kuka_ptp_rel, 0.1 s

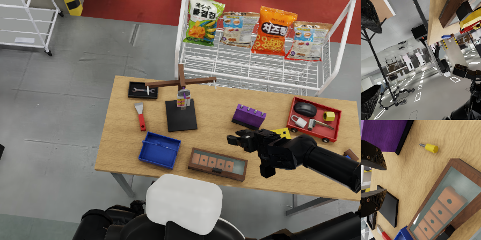R joints 66 -117 -44 -117 72 -17 14, 466 -174 114, 43 43 -79, -52 84 17, 37. L joints 34 4 -7 -123 15 60 -71, 133 -79 85, 3 -100 -1, -43 -2 90, 94. Camera -8 16 1328, 39 2 -92, 9 -100 2

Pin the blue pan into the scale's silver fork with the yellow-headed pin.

R: PTP_REL {A1 1.04, A2 0.02, A3 0.51, A4 -1.14, A5 -3.56, A6 1.74, A7 7.07}
R: GRIP(37.7)
